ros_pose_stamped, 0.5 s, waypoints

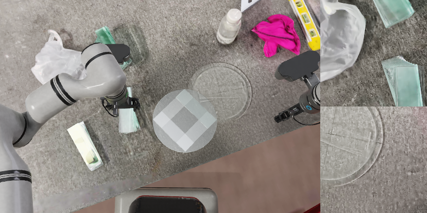R 327 -341 73, 0 0 -100, 42 -91 0, 47. L 347 122 63, 0 1 -100, 3 -100 -1, 51. Camera 157 -1 880, 23 2 -97, 1 -100 -2
right_pose: {position: {x: 0.3267, y: -0.3412, z: 0.0726}, orientation: {x: 0.977, y: 0.214, z: -0.003, w: 0.002}}
right_gripper: {position: 0.0472}
left_pose: {position: {x: 0.3474, y: 0.1225, z: 0.0630}, orientation: {x: -1.000, y: -0.013, z: 0.002, w: 0.003}}
left_gripper: {position: 0.0515}

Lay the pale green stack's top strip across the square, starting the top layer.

right_pose: {position: {x: 0.3265, y: -0.3412, z: 0.0724}, orientation: {x: 0.977, y: 0.214, z: -0.003, w: 0.002}}
left_pose: {position: {x: 0.3474, y: 0.1228, z: 0.0583}, orientation: {x: -1.000, y: -0.016, z: 0.003, w: 0.003}}
left_gripper: {position: 0.0494}
